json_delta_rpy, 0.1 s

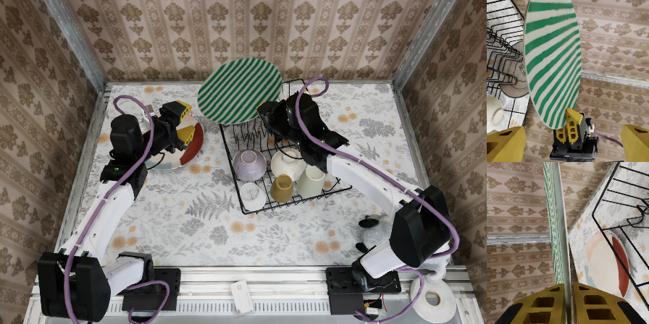R 397 -22 282, 74 56 -38, -21 -35 -92, 2. L 354 167 304, 73 -66 -16, 21 0 98, 63. Camera -164 24 992, 49 0 -87, 0 -100 0

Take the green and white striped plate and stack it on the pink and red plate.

{"right": {"position": {"x": -0.5, "y": 0.3, "z": 0.5}, "grip": 0.00}, "left": {"position": {"x": 0.1, "y": -0.1, "z": 0.4}, "rotation": {"roll": 0.3, "pitch": -0.3, "yaw": -0.1}, "grip": 0.69}}
